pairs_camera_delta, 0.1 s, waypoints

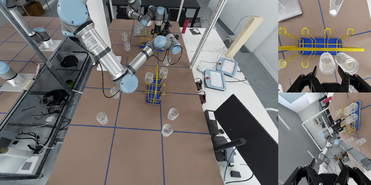R 185 -569 1002, -25 -82 51, -51 56 66, 88. L 213 -676 1456, -2 57 82, 96 25 -15, 79. Camera 1004, 1 -57 -82

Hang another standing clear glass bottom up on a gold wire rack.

R: position x=+1 y=+1 z=+0 rotation rx=-0.5 ry=-0.3 rz=-0.6 grip=-1 | L: position x=+0 y=-19 z=-27 rotation rx=-0.1 ry=+0.1 rz=+0.1 grip=-1
